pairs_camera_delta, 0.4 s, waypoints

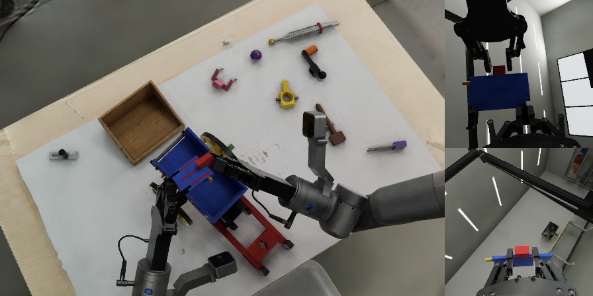R -4 24 787, -84 -35 -41, -32 -27 91, 27. L -85 66 809, 20 -96 -21, -32 -26 91, 8. Camera 1038, 0 -31 -95

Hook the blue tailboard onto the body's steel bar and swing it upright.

R: position x=-12 y=-5 z=-6 rotation rx=-0.4 ry=-0.2 rz=+0.2 grip=-1 | L: position x=+0 y=+0 z=+0 rotation rx=+0.0 ry=+0.0 rz=-0.1 grip=-8
